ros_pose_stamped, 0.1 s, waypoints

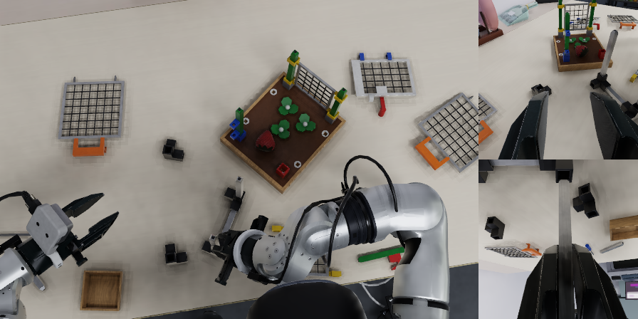R 194 86 119, 27 52 -81, -89 45 0, 10. L 253 248 174, 58 -76 -28, -80 -60 0, 33. Camera 81 62 938, 29 -2 -96, -8 -100 0
right_pose: {position: {x: 0.1938, y: 0.0863, z: 0.1187}, orientation: {x: -0.499, y: 0.809, z: 0.161, w: 0.264}}
right_gripper: {position: 0.0097}
left_pose: {position: {x: 0.2533, y: 0.2482, z: 0.1744}, orientation: {x: 0.717, y: -0.358, z: 0.536, w: 0.265}}
left_gripper: {position: 0.0332}

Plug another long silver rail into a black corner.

right_pose: {position: {x: 0.1940, y: 0.0859, z: 0.1085}, orientation: {x: -0.501, y: 0.809, z: 0.156, w: 0.266}}
right_gripper: {position: 0.0000}
left_pose: {position: {x: 0.2533, y: 0.2489, z: 0.1748}, orientation: {x: 0.718, y: -0.354, z: 0.537, w: 0.266}}
left_gripper: {position: 0.0340}
